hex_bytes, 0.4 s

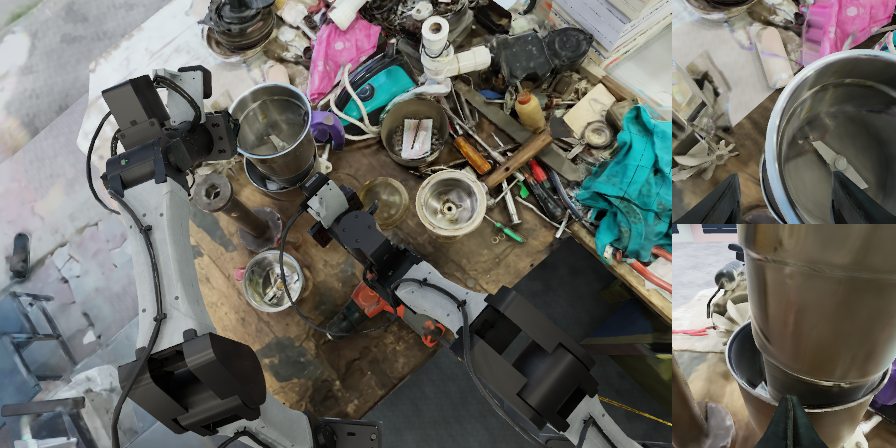R -183 765 265, -70 18 69, 70 0 71, 0. L -296 650 343, 8 77 63, 100 -8 -3, 45. Camera 937, -16 95 25, 99 17 0

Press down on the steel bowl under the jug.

7FA7E88ED800800800FFF7D47F28E98118067F68A0
